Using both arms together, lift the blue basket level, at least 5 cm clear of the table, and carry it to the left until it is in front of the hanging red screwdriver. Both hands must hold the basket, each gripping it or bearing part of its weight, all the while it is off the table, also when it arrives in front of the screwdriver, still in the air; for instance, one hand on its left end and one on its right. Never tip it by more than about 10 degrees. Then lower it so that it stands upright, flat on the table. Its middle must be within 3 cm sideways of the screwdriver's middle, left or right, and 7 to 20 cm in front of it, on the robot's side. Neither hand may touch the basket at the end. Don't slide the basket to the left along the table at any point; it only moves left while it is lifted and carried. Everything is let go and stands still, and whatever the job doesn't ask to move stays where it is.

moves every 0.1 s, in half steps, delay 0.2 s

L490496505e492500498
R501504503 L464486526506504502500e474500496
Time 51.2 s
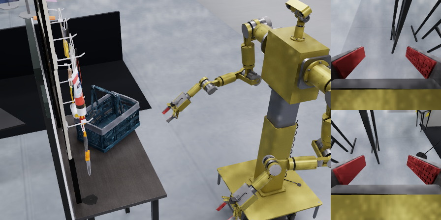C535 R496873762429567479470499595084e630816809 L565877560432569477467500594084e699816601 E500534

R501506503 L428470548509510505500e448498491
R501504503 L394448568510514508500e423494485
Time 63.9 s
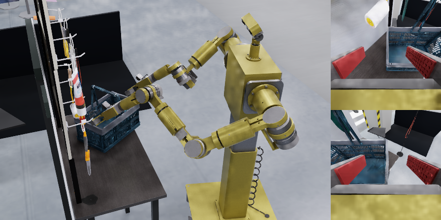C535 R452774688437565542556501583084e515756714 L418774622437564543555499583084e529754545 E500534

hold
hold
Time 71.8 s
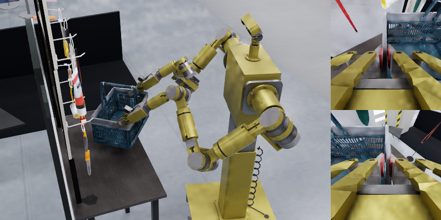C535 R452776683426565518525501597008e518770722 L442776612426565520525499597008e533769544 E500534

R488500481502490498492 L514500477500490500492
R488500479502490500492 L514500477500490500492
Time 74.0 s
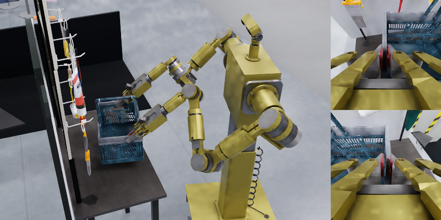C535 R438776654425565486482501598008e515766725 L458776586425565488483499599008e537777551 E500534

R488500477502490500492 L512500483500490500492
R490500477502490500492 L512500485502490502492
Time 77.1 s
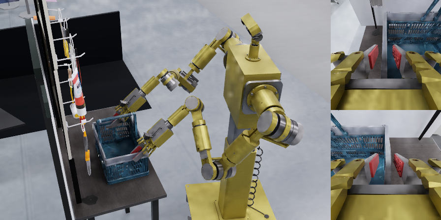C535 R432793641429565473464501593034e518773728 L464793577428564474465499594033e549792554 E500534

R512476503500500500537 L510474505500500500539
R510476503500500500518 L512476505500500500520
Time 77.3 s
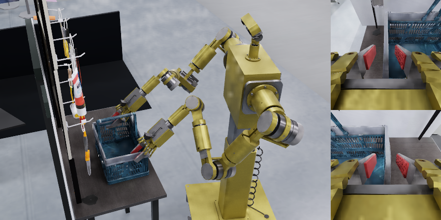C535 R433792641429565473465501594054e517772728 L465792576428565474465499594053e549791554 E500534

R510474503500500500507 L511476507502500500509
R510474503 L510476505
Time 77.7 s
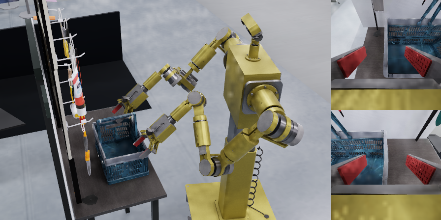C535 R435787643429565473465500594081e517771727 L468787577429565474465499594081e546789557 E500534

R510476503 L511476507
R510476503 L509476507
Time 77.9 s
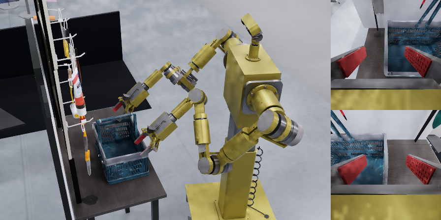C535 R436784643429565473465500594081e516770727 L469784577429565474464499593081e545787558 E500534

R510478501 L508478505
R508482501 L508482503
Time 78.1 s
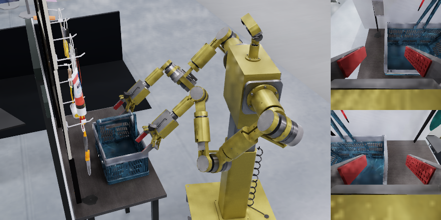C535 R437782644429565473465500594081e516769727 L470782578429565474465499593081e544786560 E500534

R504490502 L504490502
hold
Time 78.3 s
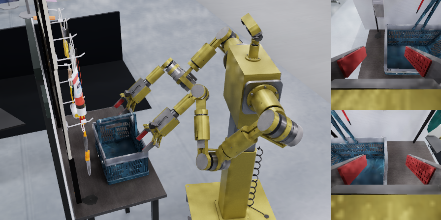C535 R438779644429565473465500594081e515768726 L471779578429565474465498593081e543784561 E500534

hold
hold
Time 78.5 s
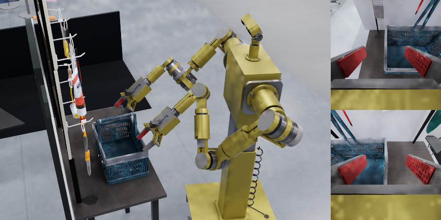C535 R439779644429565473465500594081e515768726 L471779579428565474465498594081e543784561 E500534

hold
hold
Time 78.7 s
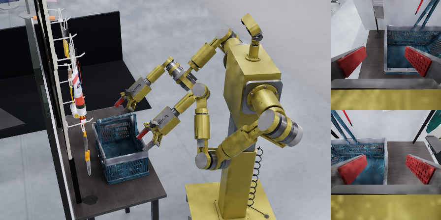C535 R439779644429565473465500594081e515768726 L471779579428565474465498594081e543784561 E500534

hold
hold
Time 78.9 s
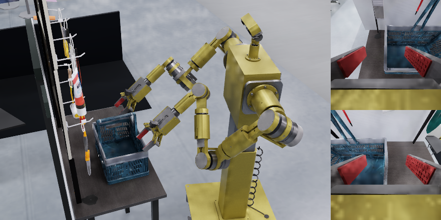C535 R439779644429565473465500594081e515768726 L471779579428565474465498594081e543784561 E500534

hold
hold
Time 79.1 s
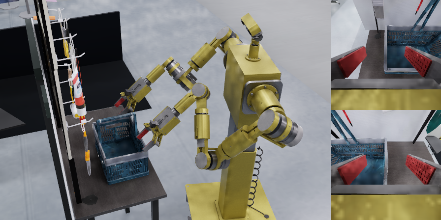C535 R439779644429565473465500594081e515768726 L471779579428565474465498594081e543784561 E500534

hold
hold
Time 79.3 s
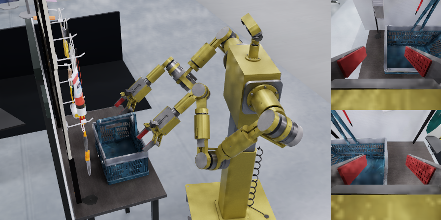C535 R439779644429565473465500594081e515768726 L471779579428565474465498594081e543784561 E500534

hold
hold
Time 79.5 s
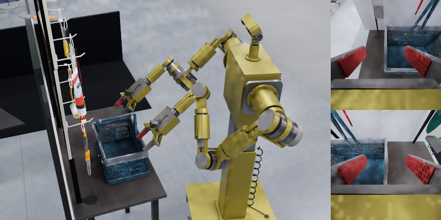C535 R439779644429565473465500594081e515768726 L471779579428565474465498594081e543784561 E500534

hold
hold
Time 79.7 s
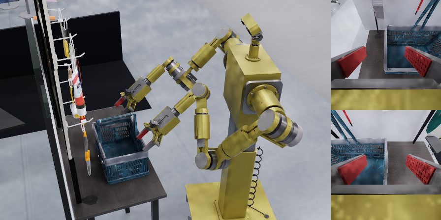C535 R439779644429565473465500594081e515768726 L471779579428565474465498594081e543784561 E500534

done
